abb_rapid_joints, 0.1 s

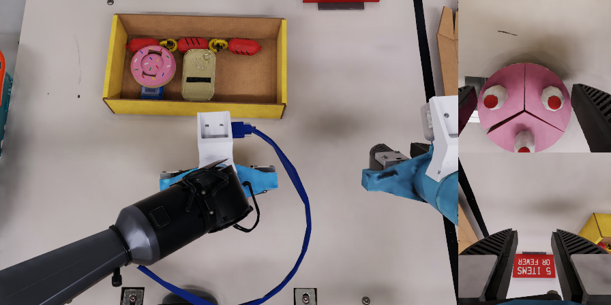R joints 3 61 -43 1 44 -1, 275 -266 289, 54 4 -84, -7 100 0, 38. L joints -58 108 -75 17 56 -69, 257 -8 191, 28 1 -96, 5 -100 1, 95. Camera 122 -29 834, 27 1 -96, 0 -100 -1
T_ROB_R: MoveAbsJ [3.1,60.5,-42.9,0.8,44.1,-0.6], vmax, fine, tool0;
T_ROB_R: g_MoveTo 37.5;
T_ROB_L: MoveAbsJ [-58.1,107.6,-75.4,16.7,55.7,-68.7], vmax, fine, tool0;
T_ROB_L: g_MoveTo 94.7;

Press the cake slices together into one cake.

T_ROB_R: g_MoveTo 37.7;
T_ROB_L: g_MoveTo 95.7;
